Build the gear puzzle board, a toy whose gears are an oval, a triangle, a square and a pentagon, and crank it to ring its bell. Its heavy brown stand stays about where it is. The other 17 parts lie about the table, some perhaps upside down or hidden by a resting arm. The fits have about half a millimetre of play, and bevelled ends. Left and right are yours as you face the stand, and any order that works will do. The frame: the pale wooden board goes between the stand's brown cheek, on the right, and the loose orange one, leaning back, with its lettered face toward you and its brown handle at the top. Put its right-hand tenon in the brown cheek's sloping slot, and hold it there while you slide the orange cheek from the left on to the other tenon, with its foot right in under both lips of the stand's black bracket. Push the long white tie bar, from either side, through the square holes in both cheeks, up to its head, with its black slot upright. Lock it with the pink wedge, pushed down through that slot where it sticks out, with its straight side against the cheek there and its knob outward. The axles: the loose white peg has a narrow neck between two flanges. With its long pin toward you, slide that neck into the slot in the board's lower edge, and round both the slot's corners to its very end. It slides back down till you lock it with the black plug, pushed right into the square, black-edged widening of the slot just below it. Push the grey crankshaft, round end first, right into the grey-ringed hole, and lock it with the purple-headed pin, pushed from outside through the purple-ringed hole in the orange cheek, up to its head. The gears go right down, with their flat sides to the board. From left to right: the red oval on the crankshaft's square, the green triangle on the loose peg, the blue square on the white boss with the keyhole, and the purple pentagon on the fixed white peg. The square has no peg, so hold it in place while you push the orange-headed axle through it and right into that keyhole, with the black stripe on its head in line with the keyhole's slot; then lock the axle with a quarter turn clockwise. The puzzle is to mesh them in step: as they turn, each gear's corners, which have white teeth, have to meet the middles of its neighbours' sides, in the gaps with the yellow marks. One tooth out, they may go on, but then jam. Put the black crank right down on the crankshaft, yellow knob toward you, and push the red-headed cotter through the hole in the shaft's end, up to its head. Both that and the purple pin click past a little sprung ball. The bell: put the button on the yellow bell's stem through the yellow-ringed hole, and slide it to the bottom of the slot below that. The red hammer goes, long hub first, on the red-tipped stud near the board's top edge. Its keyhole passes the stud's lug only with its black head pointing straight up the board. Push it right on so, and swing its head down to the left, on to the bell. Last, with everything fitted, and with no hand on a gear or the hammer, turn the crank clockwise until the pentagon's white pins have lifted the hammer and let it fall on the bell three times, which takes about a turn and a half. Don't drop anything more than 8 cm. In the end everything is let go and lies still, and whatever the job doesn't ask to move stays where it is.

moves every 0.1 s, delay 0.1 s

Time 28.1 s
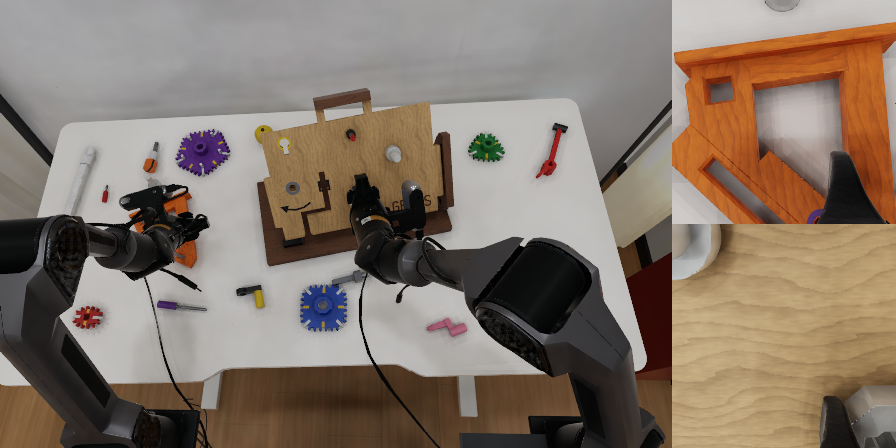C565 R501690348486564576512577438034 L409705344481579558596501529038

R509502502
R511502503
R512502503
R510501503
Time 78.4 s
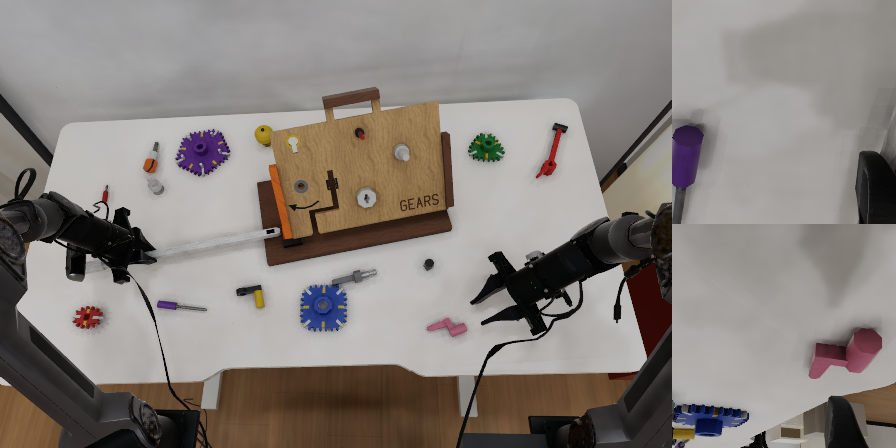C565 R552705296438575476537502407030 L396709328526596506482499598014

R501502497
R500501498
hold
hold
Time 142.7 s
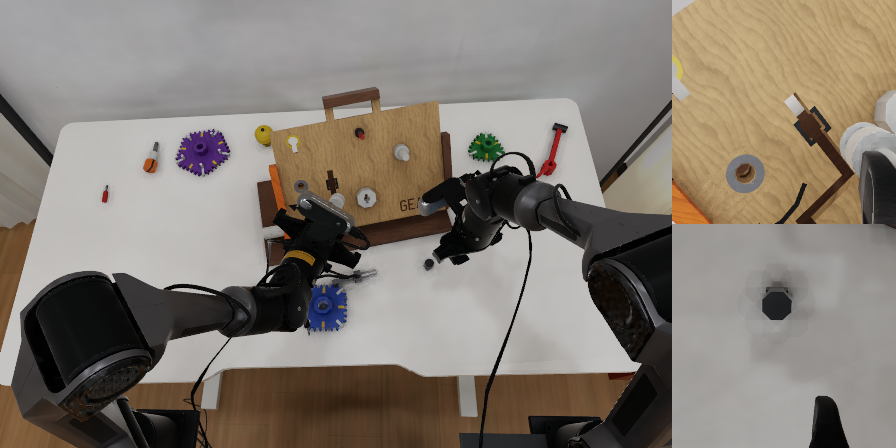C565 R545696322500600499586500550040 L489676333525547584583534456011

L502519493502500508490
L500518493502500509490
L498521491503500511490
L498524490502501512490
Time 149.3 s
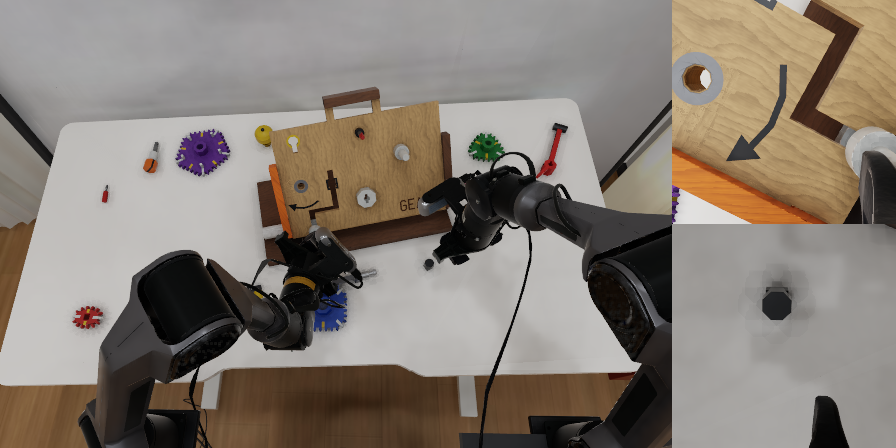C565 R545696322500600499586500550040 L479697332508552585557567453011

L499490509
L499490509
L499490509
L499491508
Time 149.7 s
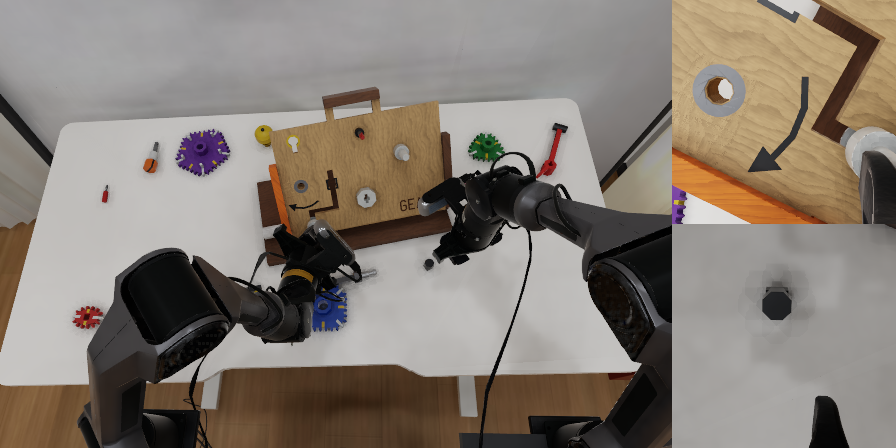C565 R545696322500600499586500550040 L479694333508553584557567452011

L499491509
L499490509
L499491509
L500491508
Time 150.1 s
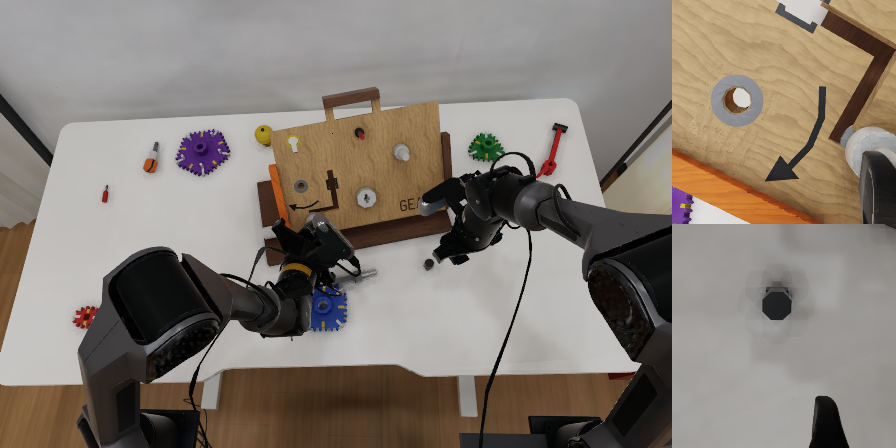C565 R545696322500600499586500550040 L478692335508553584557567452011

L500491508
L500491508
L500493507
L500495505
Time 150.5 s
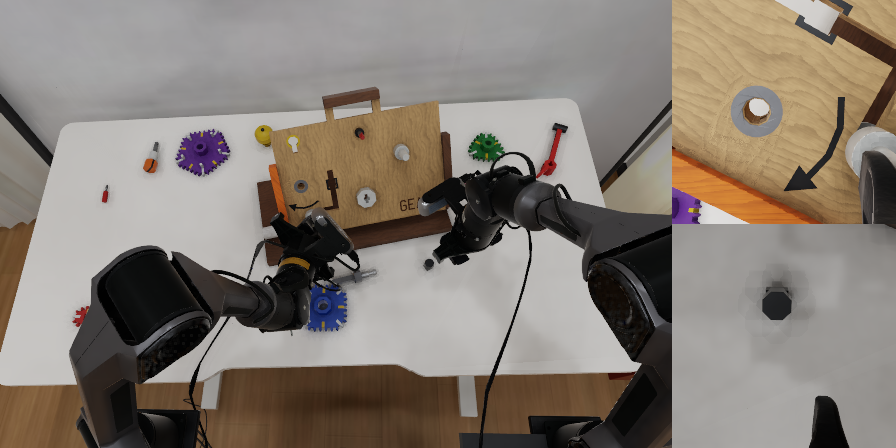C565 R545696322500600499586500550040 L478690337509553584557567452011

L500496504
L501497504
L501497504
L501497504
L500497503
L500498502
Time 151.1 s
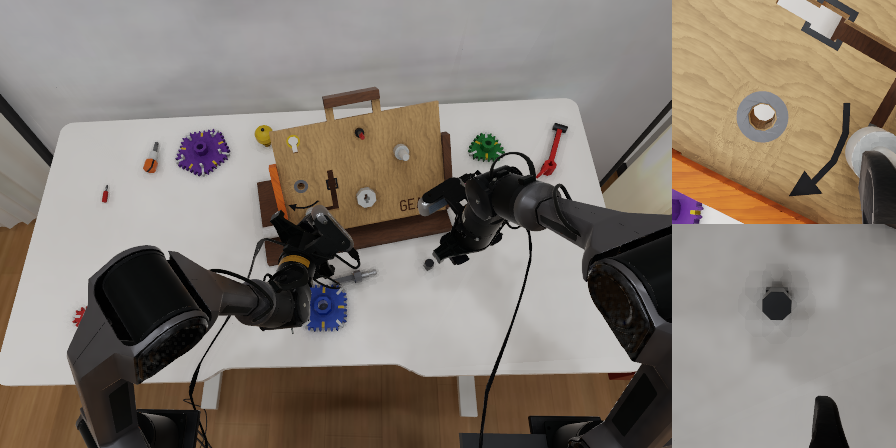C565 R545696322500600499586500550040 L478690337509553584558567452011

hold
hold
hold
L503500500500500500509
L506501500
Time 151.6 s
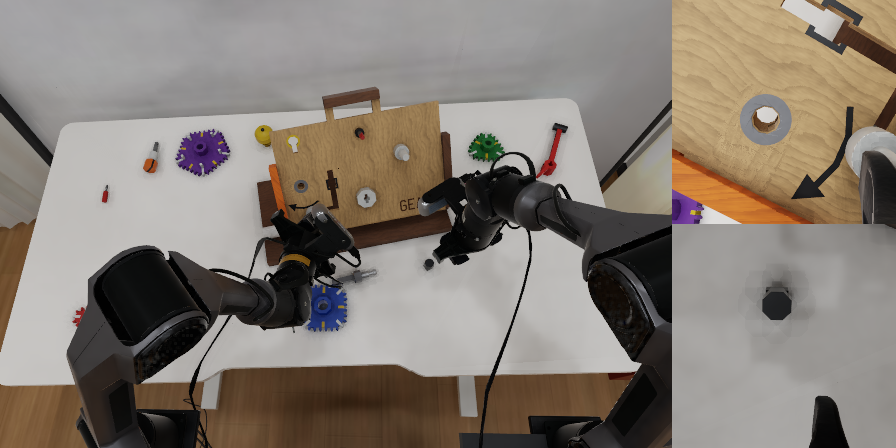C565 R545696322500600499586500550040 L479689338508553585558566453011

L507501501
L509501501
L511501502
L511501502
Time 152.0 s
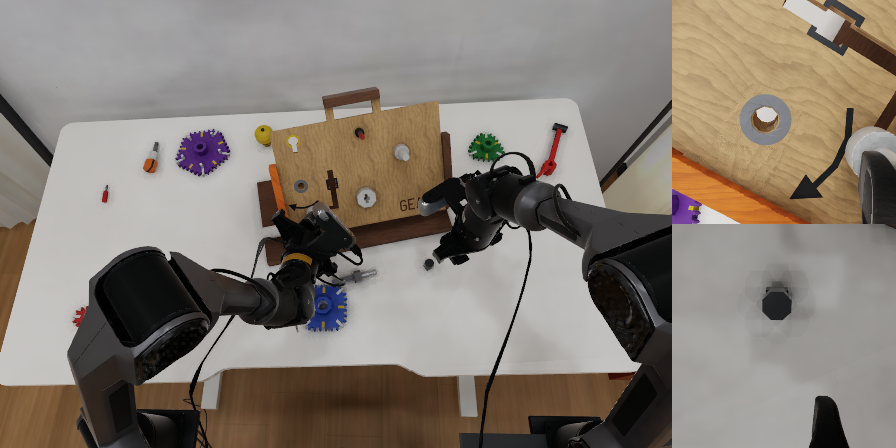C565 R545696322500600499586500550040 L480689338507553584560566454011

L511501502
L511501502
L511501502
L511501502
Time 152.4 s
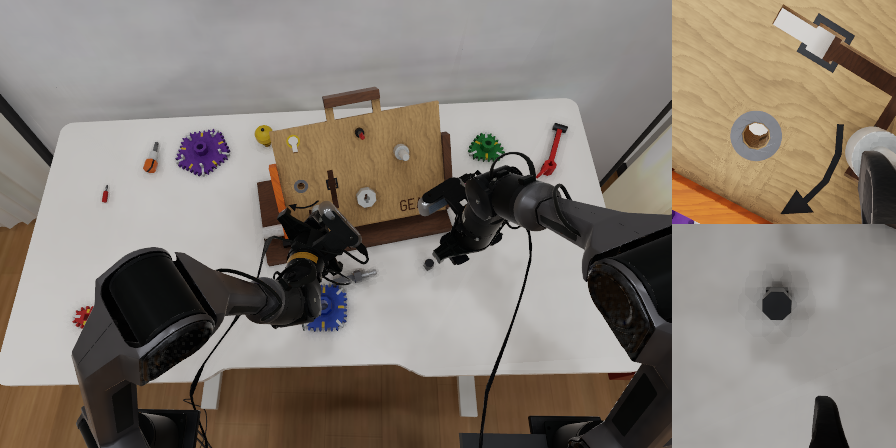C565 R545696322500600499586500550040 L482689338507553584560566453011

L512501502
L511501502
L511501502
L512501502
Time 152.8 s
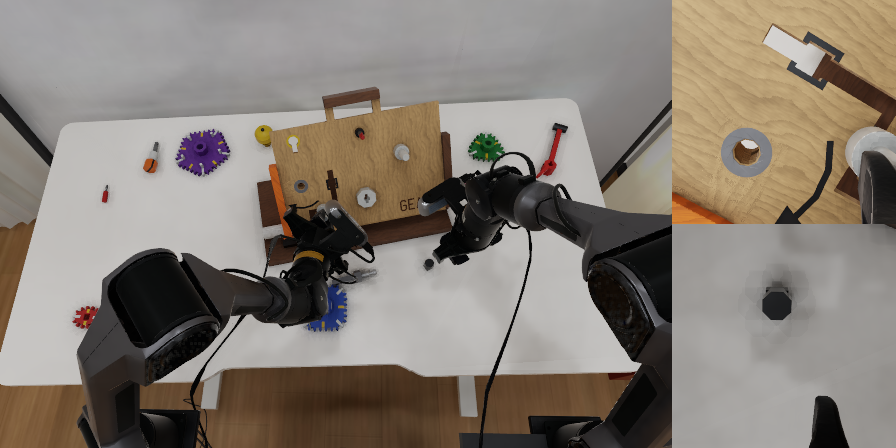C565 R545696322500600499586500550040 L484689339507553584559566453011

L511501502
L511501502
L511501502
L511501502
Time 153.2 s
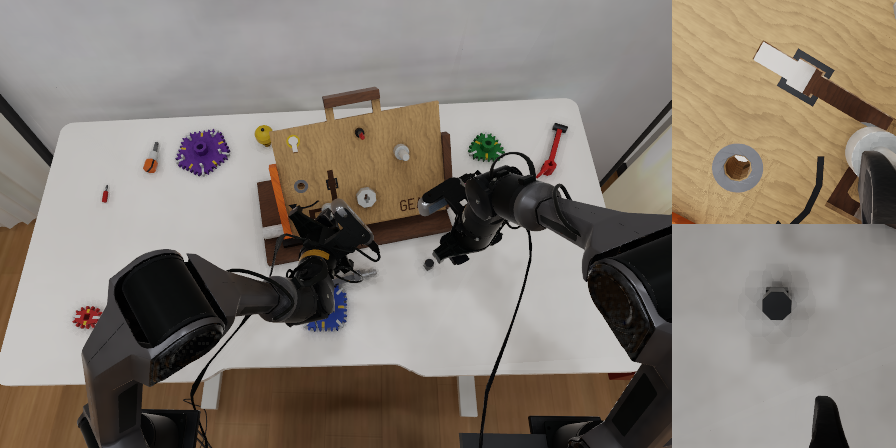C565 R545696322500600499586500550040 L487689339507553584559566454011

L511501502
L512501502
L510501501
L508501501
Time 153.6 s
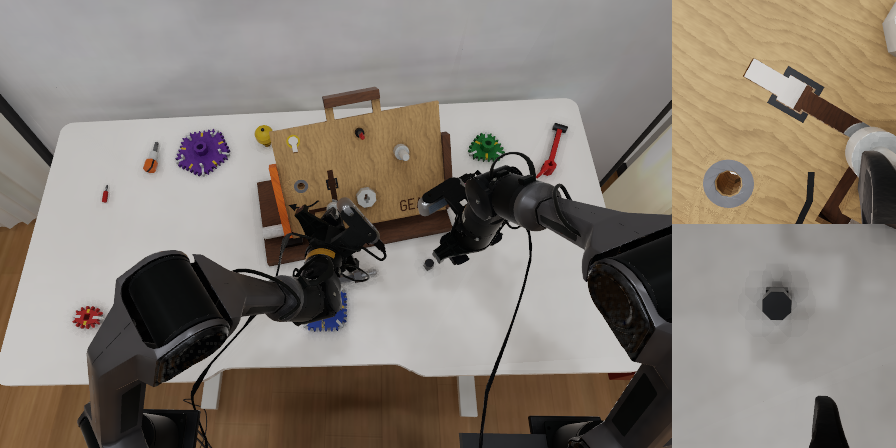C565 R545696322500600499586500550040 L489689340507553584560566454011

L506501500
L503501500
L502500500
L501499501
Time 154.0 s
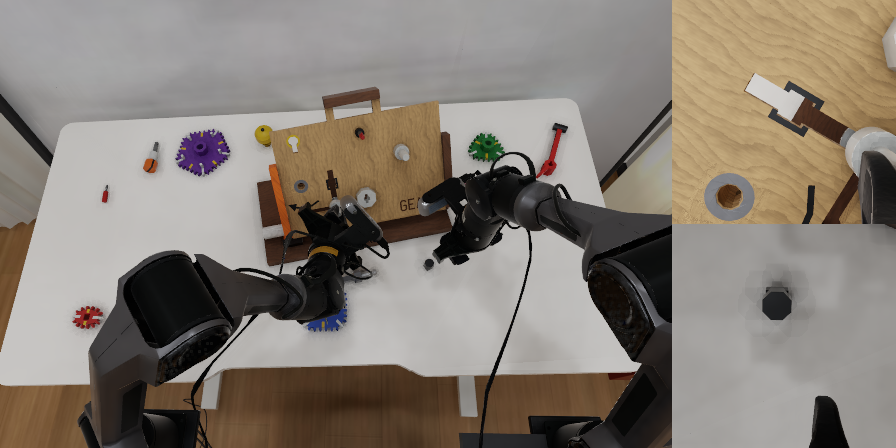C565 R545696322500600499586500550040 L490689340507553585559566454011

L500499502500500501500
L500499502
hold
L501499501
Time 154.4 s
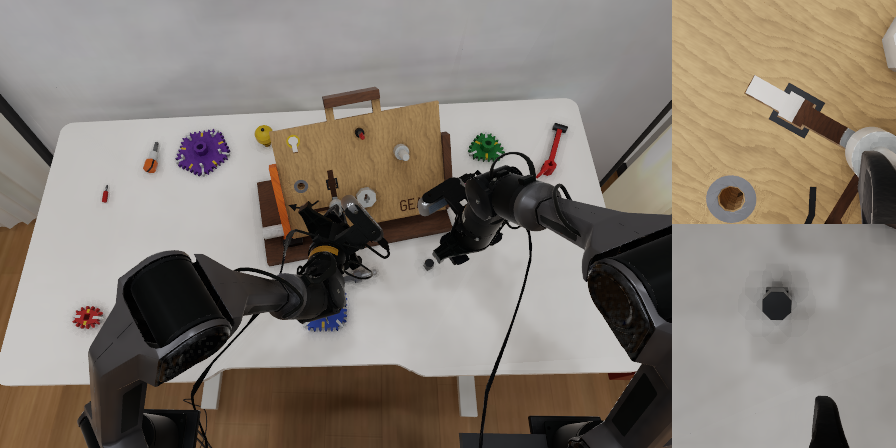C565 R545696322500600499586500550040 L490689340507553585558567454011

hold
hold
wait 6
L501499501500500500519
L501499501500500500519
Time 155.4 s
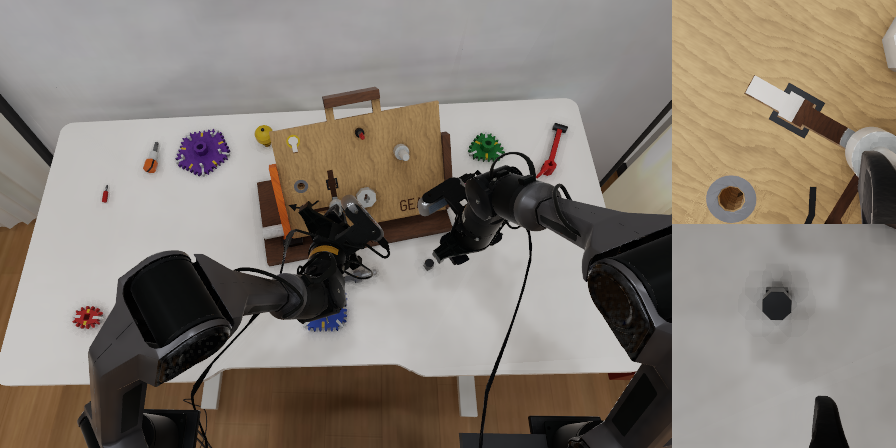C565 R545696322500600499586500550040 L490688341507553585559566454015

L500501499500501500510
L499503497
L499503497
L498503497
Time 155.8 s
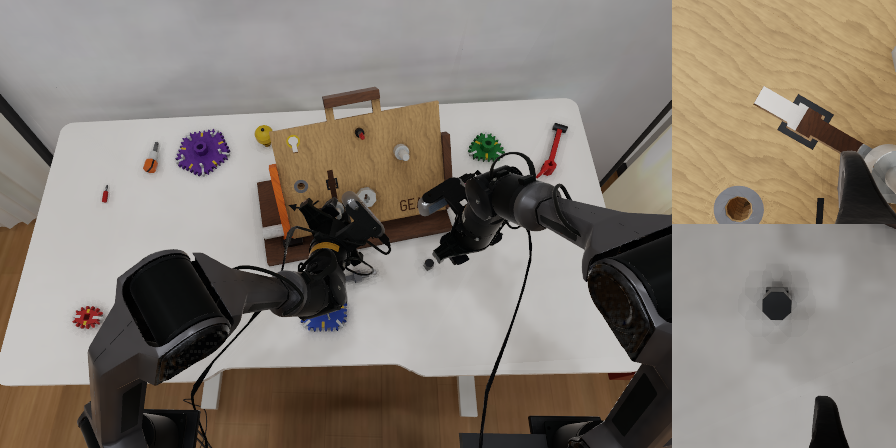C565 R545696322500600499586500550040 L490688342507552585559566454029

L498503497
L499501498
hold
hold
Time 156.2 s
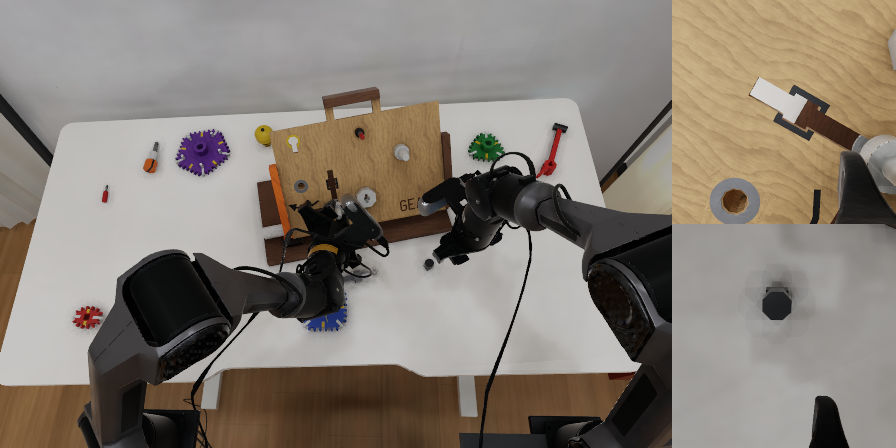C565 R545696322500600499586500550040 L490688341507553585559566454029

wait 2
L500494489
L500488478
R487506501 L509480475500503493500
R473511502 L516475478501505487500
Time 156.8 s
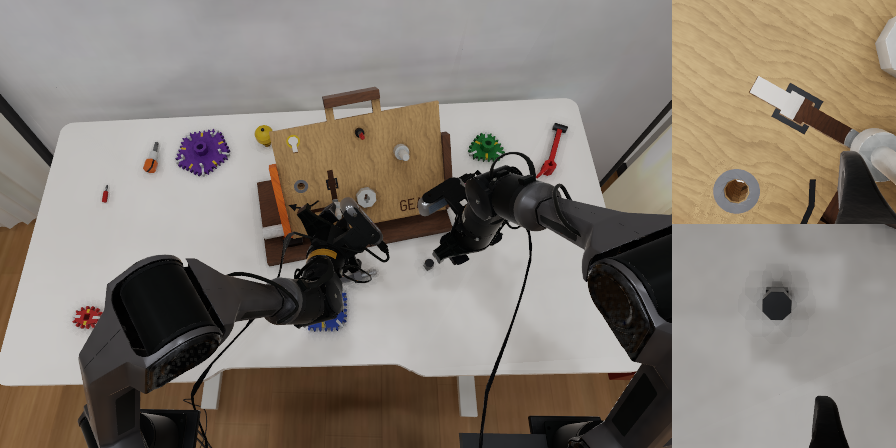C565 R545696322500600499586500551040 L490685336510553584559565453029

R465513501501501501500 L521476489500507482500
R465513500 L525480496499509479500
R478508501 L526485498497511479500
R489504502 L525487498495511479500
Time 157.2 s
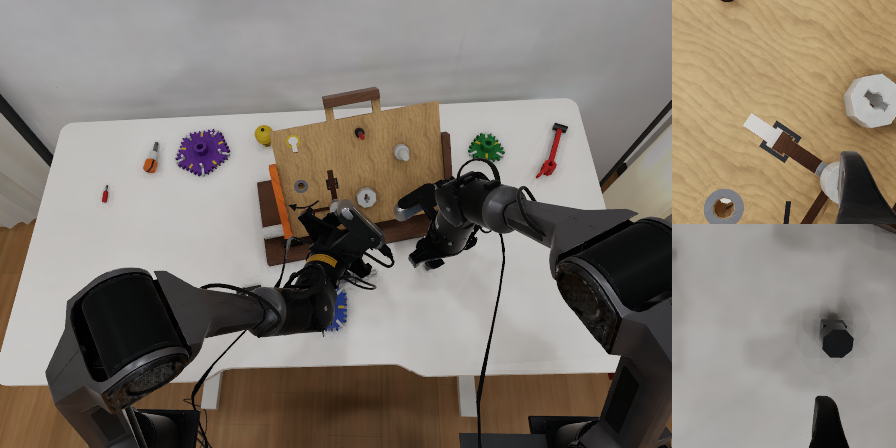C565 R534700321500600498586501551040 L498677333528549583568550447029

R497501503 L522490495492511480500
R499500503 L520491492490511480500
R500500503 L516494488487511482500
R500500503 L513496486485510483500
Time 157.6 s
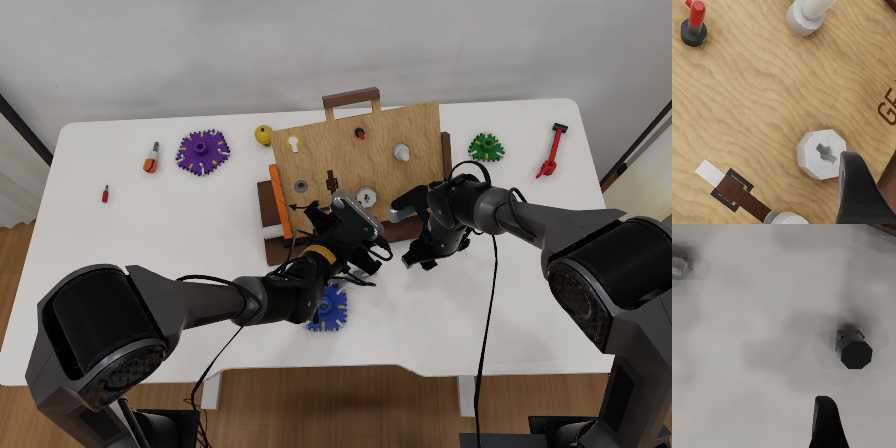C565 R533700321500600499586501550040 L504674331549548573570528435029

R500500502 L507501483482508486500
L502504481480507488500
L492508480478505492500
L485511480476503495500
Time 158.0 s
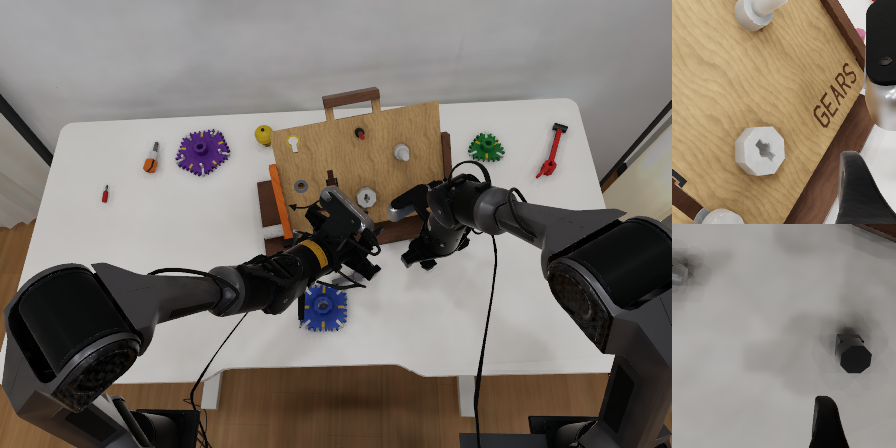C565 R533700322500600499587501550040 L505674326562554557567502426029

L475515483476499499500
L467517485476495503500
L461516493481490505500
L457514499485487507500
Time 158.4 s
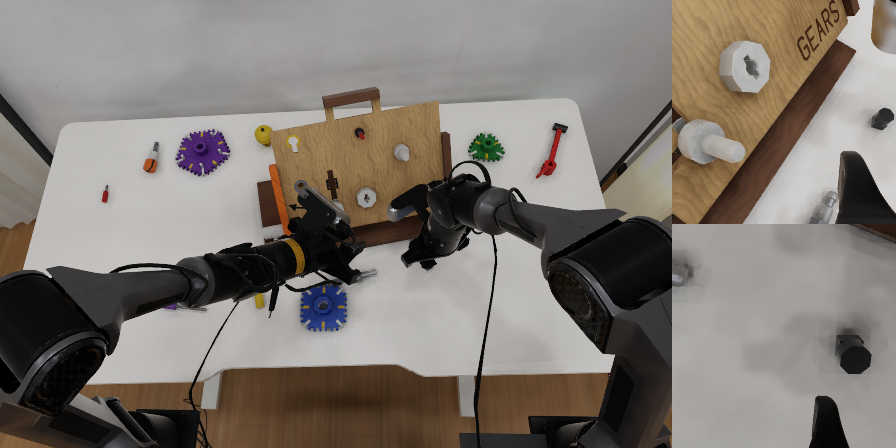C565 R533700322499600500587501550040 L495678321559568544570484431029

L463511503490488506500
L462507506492487506500
L460505509495486506500
L460504510496485506500
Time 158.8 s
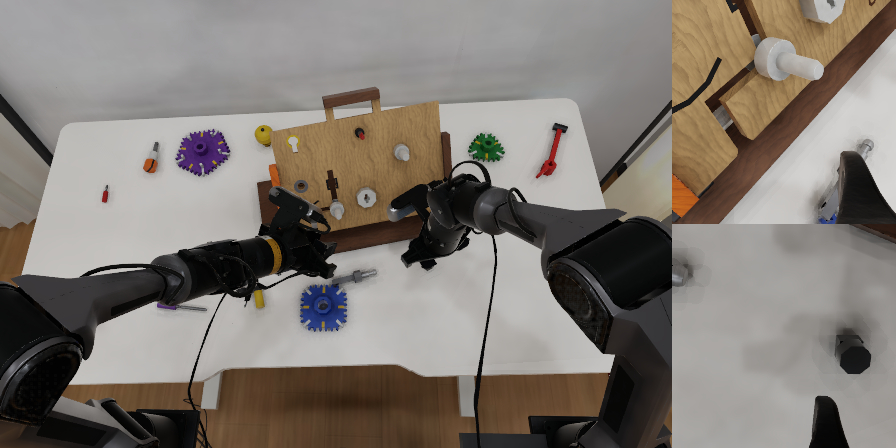C565 R533700322500600500586501550040 L483680322548576545581482443029

L459503510497485506500
L457502510497484506500
L458502510498485506500
L457501508498484507500
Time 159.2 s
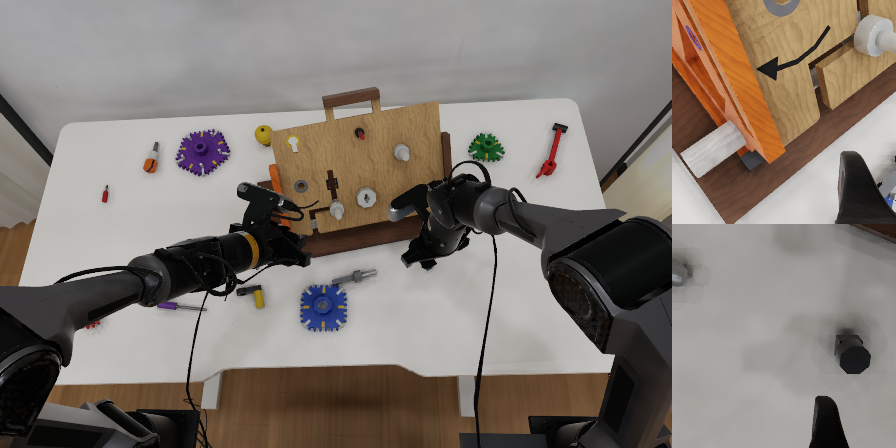C565 R533700322500600500586501550040 L469680326535579550590486459029

L455500506498484507500
L456500505499485507500
L458500504499485506500
L461500502498485505500
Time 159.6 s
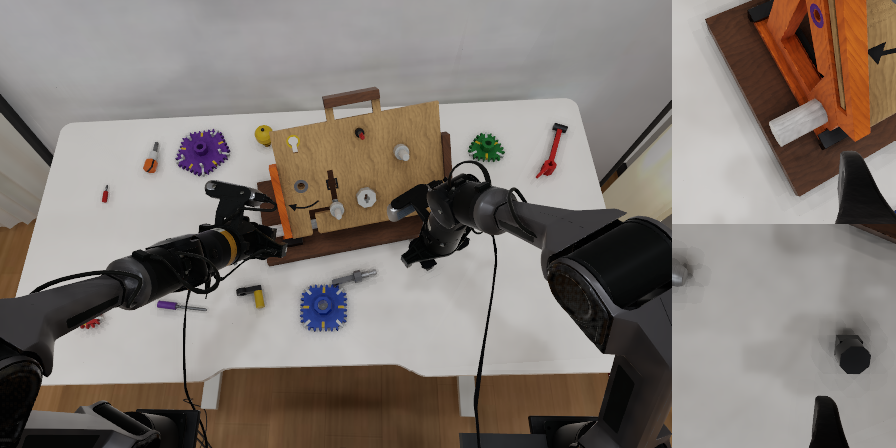C565 R533700322500600500586501550040 L456680328521582554596493475029

L466500501499487505500
L472500500499490504500
L481500500499493503500
L484500501500494503500
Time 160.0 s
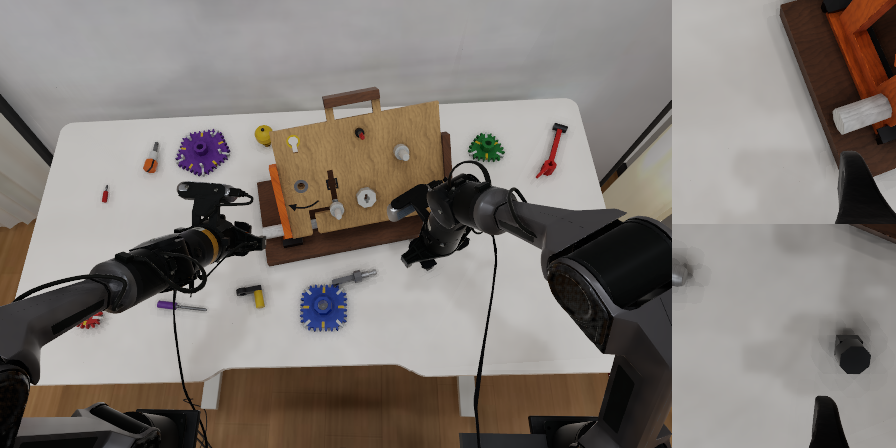C565 R533700322500600500586501550040 L447679329511582556599496486029

L485500500500495503500
L485499500500494502500
L486499501500495503500
L486500501500495503500
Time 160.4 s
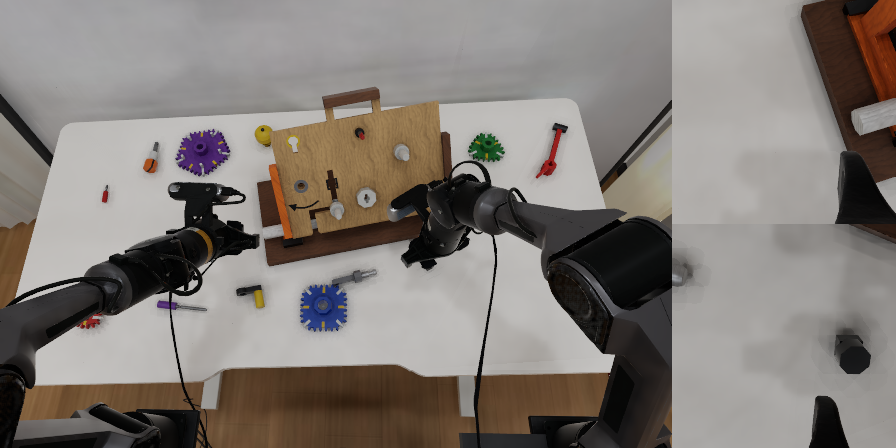C565 R533700322500600500586501550040 L444679329507582556600497491029

L487500500500496503500
L487499500500496502500
L490500500500497502500
L493500500
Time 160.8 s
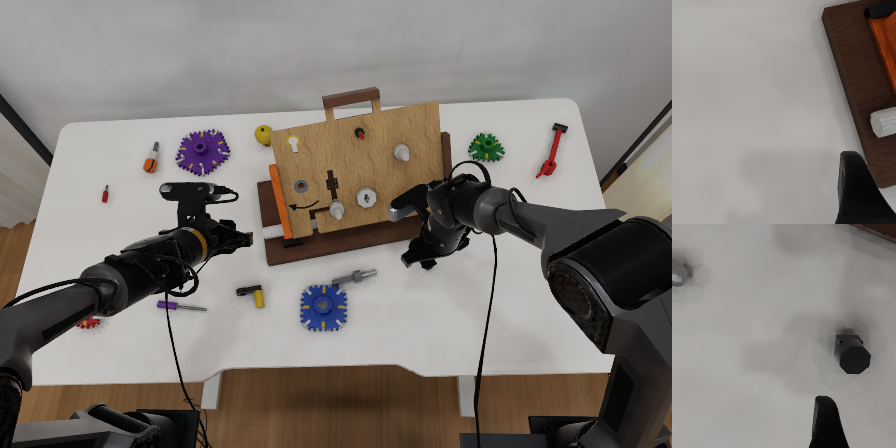C565 R533700322500600500586501550040 L441678329504582557600498494029

L495501500
L496501500
L496501500
L496501500
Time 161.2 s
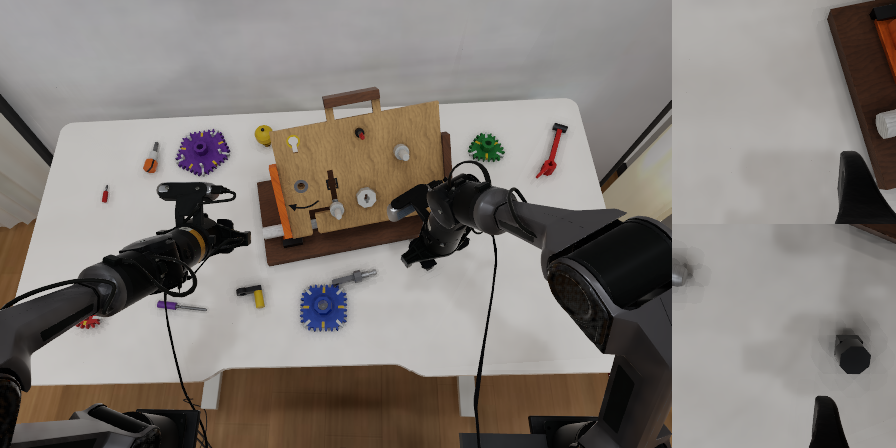C565 R533700322500600500586501550040 L440678329504582557600499495029

L497501500
L498501500
hold
hold
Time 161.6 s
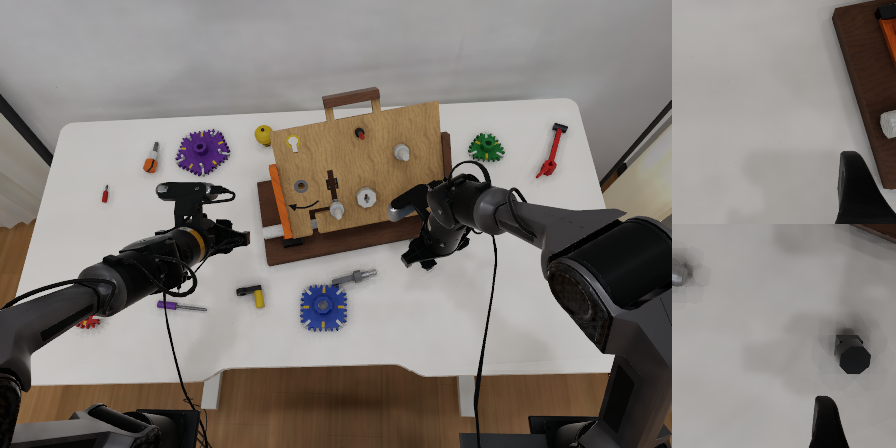C565 R533700322500600500586501550040 L440678329503582557600500496029

hold
R501512501500501500500
R501521502
R501522502499502500500
R502521501
R502518501
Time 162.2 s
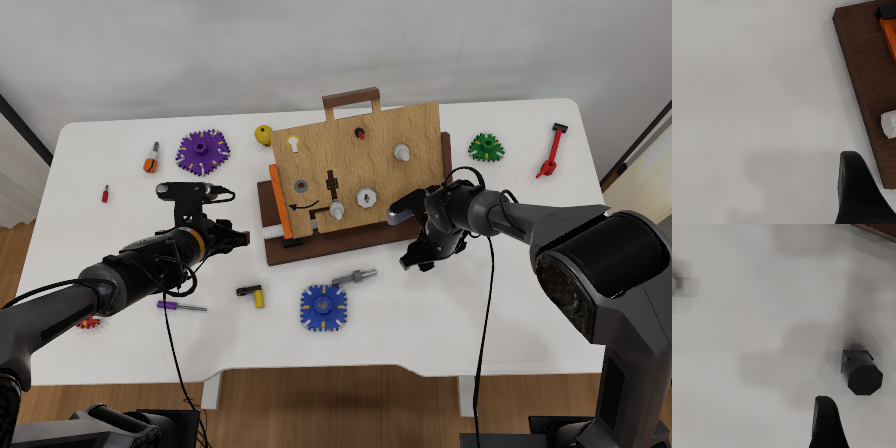C565 R533706322500600499587501550040 L440678329503582557600500496029

R501515501
R501513501
R502510500
R502510500
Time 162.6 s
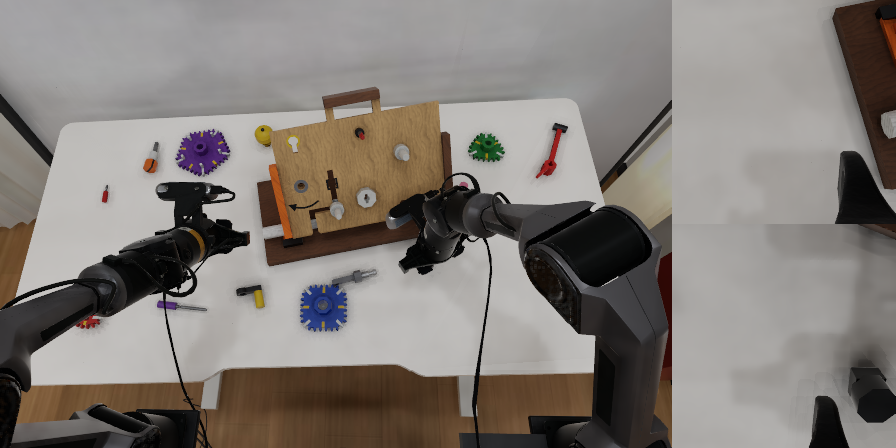C565 R533711322500600499587501549040 L440678329503582557600500496029

R502510500
R502510500
R502509500
R502505500
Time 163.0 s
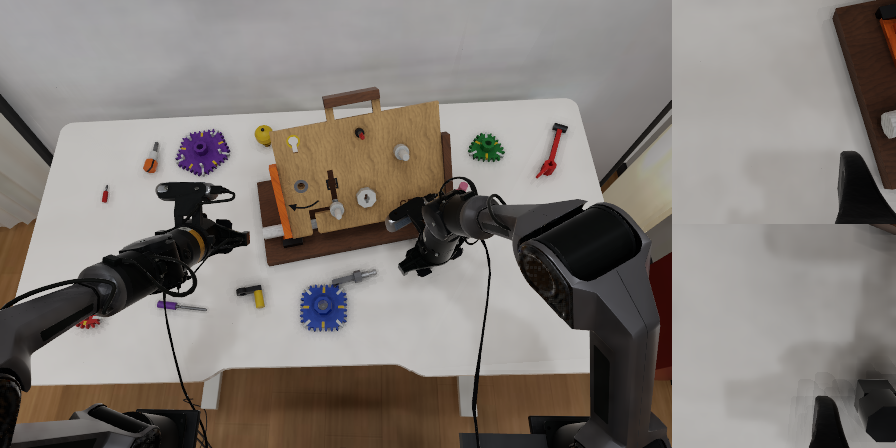C565 R533714322500600499587501549040 L440678329503582557600500496029

R502503500
R502502500
R503501500
R503501499
R502501499
R502501499500501500460
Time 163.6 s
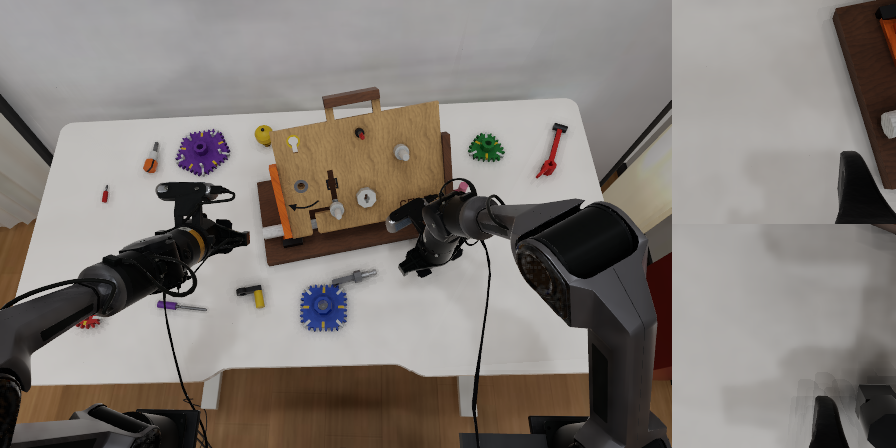C565 R533715322500600499587501549040 L440678329503582557600500496029

R501500500500500500460
R501500500500500500475
R500500500500500500484
R500500500500500500484
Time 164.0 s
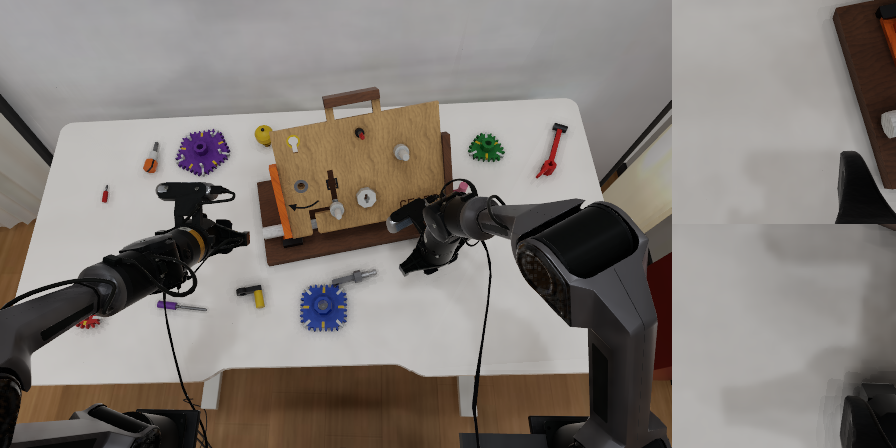C565 R533715322500600499587501549016 L440678329503582557600500496029

R500500500500500500484
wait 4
R498488499
R497476499
R483472497502499506490
R469472495504499511490
R464478494505499513490
R457483494507499515490
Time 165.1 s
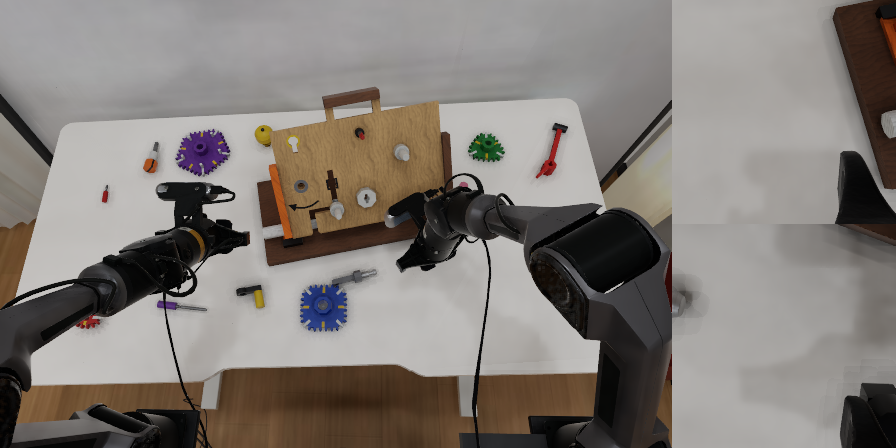C565 R529708322494600501587505548016 L440678329503582557600500496029

R454486496509499516490
R459488497508500514490
R458486499511501515490
R456483501515503516490
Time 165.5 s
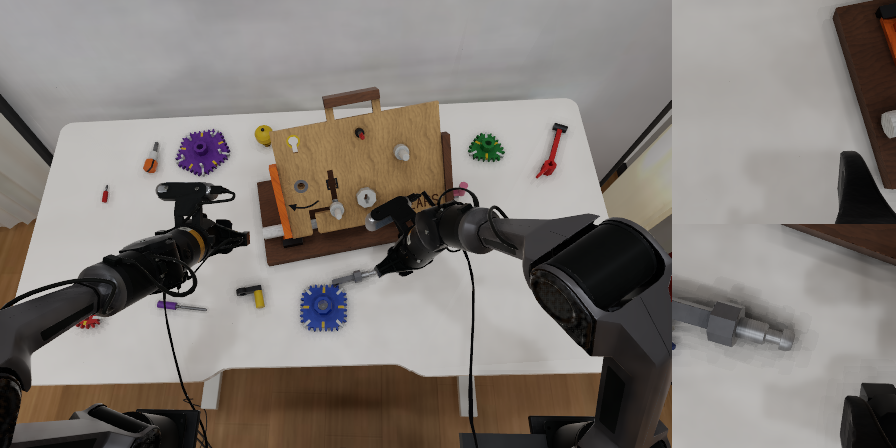C565 R515705320478597510586515549016 L440678329503582557600500496029

R458481504519505515490
R462480507521507513490
R466480511521508513490
R467480513521509513490
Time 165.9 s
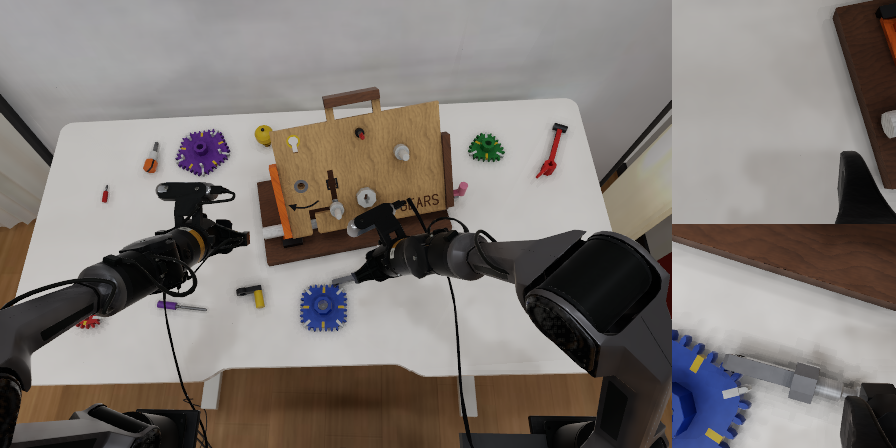C565 R505702321467590529586516548016 L440678329503582557600500496029

R468480515520510513490
R469481515520511512490
R474486516520512509490
R478490516520512507490
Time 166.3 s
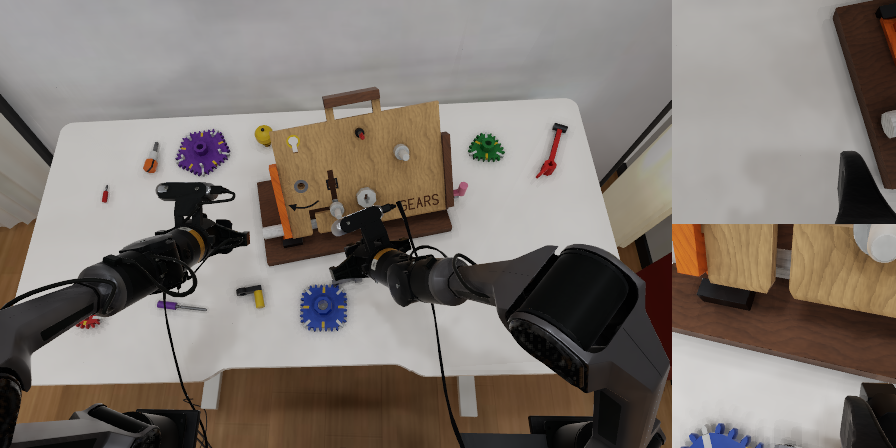C565 R495697326461576552589517542016 L440678329503582557600500496029

R486492512515508504490
R488491513516509503490
R489491513518510502490
R492492513520513500490
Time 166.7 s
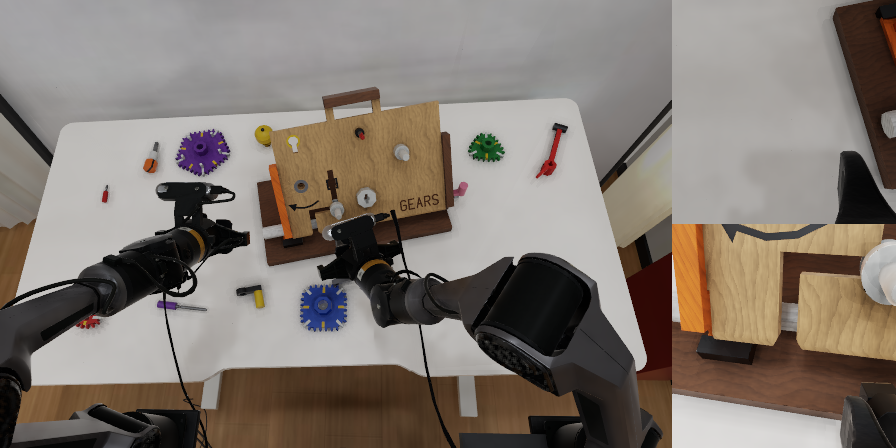C565 R491696330467563570593512534016 L440678329503582557600500496029

R496492511520514499490
R498494510516511499490
R498496510512508499490
R497498509509505499490
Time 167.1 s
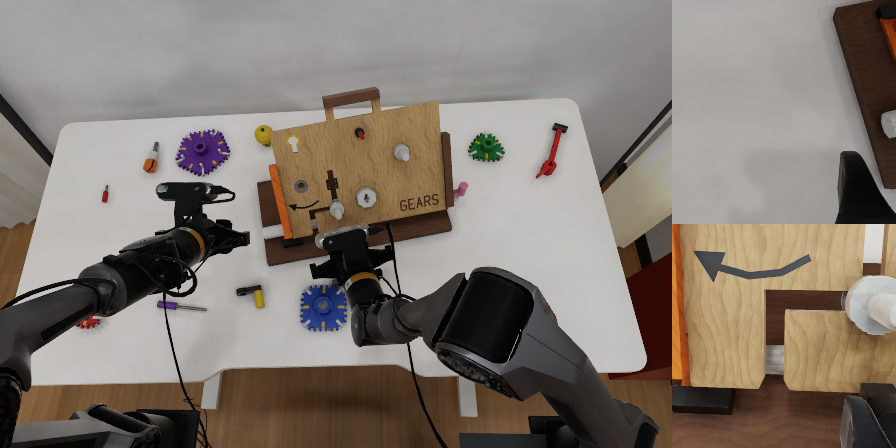C565 R491697333478550584597504523016 L440678329503582557600500496029

R497498508507504499490
R496499508507504499490
R496498506505503500490
R496496503504502500490
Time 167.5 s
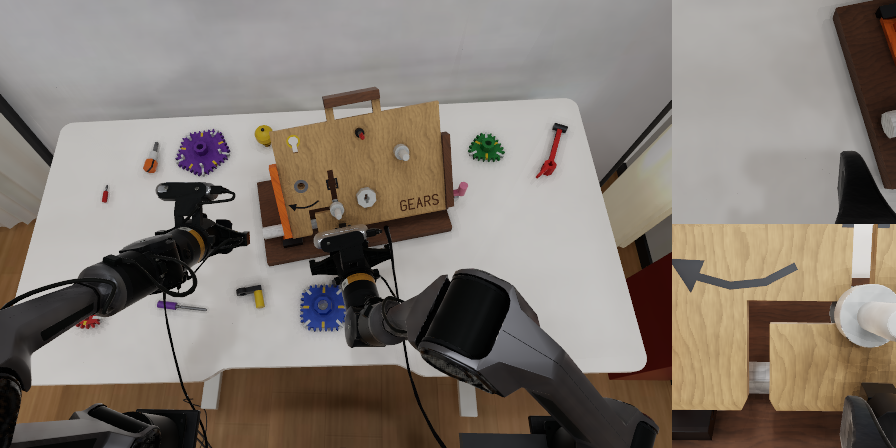C565 R492698336483545587598500519016 L440678329503582557600500496029

R495495501
R495495501
R495495500
R495495500
